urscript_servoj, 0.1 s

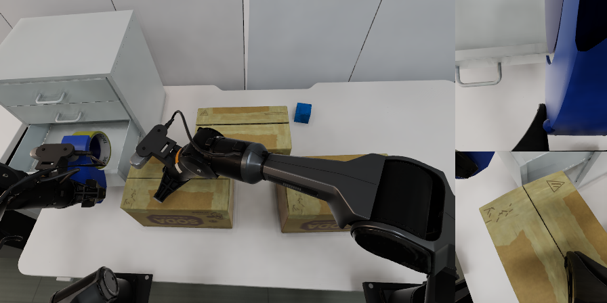R joints 61 122 -97 -3 37 2, 251 184 197, 26 50 -83, 88 -47 -1, 0. L joints 24 63 -35 -14 51 39, 199 368 202, 37 -4 -93, -2 -100 3, 58. Camera -11 9 705, 53 8 -84, 3 -100 -8
servoj([1.0645, 2.1274, -1.6996, -0.0479, 0.6426, 0.0392]) # right
rq_move(255) # right
servoj([0.4221, 1.0940, -0.6049, -0.2494, 0.8874, 0.6798]) # left
rq_move(107) # left

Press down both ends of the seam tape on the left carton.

servoj([0.9884, 1.9323, -1.4161, -0.0454, 0.6319, 0.0401]) # right
servoj([0.0714, 0.9478, -0.5182, -0.1695, 0.8756, 0.4635]) # left
rq_move(213) # left
